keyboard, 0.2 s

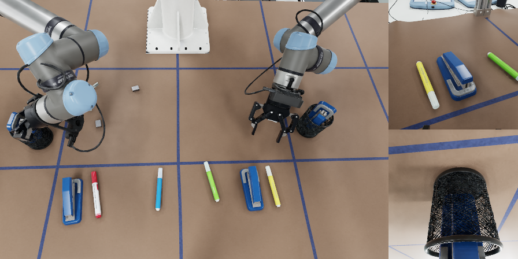R -487 686 330, -81 59 6, -7 0 -100, 57. L 267 731 317, -22 71 -67, -95 0 31, 80. Camera 807, 4 91 42, 100 -5 0

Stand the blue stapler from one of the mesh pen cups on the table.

R> r32 x40 L> d1
